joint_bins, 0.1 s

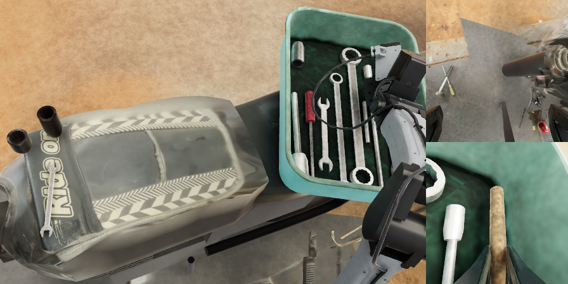R joints -34 117 93 -8 10 -32, 476 -659 44, 59 -60 -53, -33 -79 53, 17. L joints 13 78 98 -83 5 13, 280 358 168, 46 1 -89, -1 -100 -2, 98. Camera 60 -7 752, 42 -24 -88, -26 -96 13

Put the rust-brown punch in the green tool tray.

128 128 127 129 128 129 0 128 128 128 128 128 128 255
